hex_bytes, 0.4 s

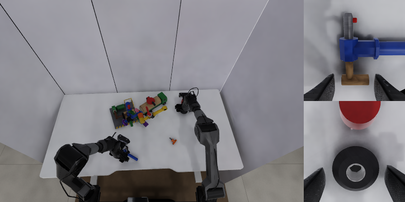R 221 1044 625, 0 97 24, 100 0 0, 73. L -193 1045 300, 4 100 -2, 86 -5 -52, 48. Camera 1071, 0 83 56, 100 1 0

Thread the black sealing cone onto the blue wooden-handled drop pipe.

80380586E8008008004767FB80186B800800800849
